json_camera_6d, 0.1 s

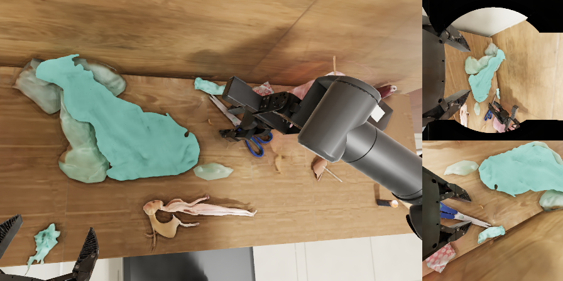R 47 -55 737, -48 3 87, 36 -90 23, 61. L -252 126 459, 4 -67 74, 96 24 16, 108. Camera 702, 24 -15 -96
{"right": {"position": [0.047, -0.055, 0.737], "rotation": [-0.796, -0.429, -0.428, 0.364, -0.903, 0.228], "gripper": 0.061}, "left": {"position": [-0.252, 0.126, 0.459], "rotation": [0.282, -0.705, -0.650, 0.958, 0.237, 0.159], "gripper": 0.108}}

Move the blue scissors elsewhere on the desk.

{"right": {"position": [0.060, -0.056, 0.731], "rotation": [-0.754, -0.518, -0.404, 0.458, -0.855, 0.244], "gripper": 0.061}, "left": {"position": [-0.252, 0.126, 0.459], "rotation": [0.282, -0.705, -0.650, 0.958, 0.237, 0.159], "gripper": 0.108}}
